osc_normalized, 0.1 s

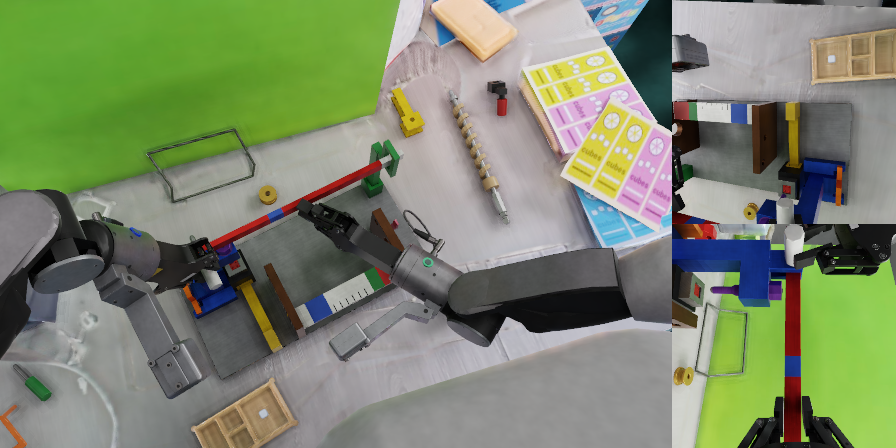R 401 6 175, 78 62 -3, 2 1 100, 16. L 363 154 181, 6 -34 -94, -16 92 -35, 15. Camera 117 64 928, 32 -11 -94, -32 -95 0

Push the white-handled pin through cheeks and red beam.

[0.004, -0.003, 0.001, -0.001, -0.002, -0.003, 1.00, 0.001, 0.002, 0.000, 0.000, 0.000, 0.000, 1.00]
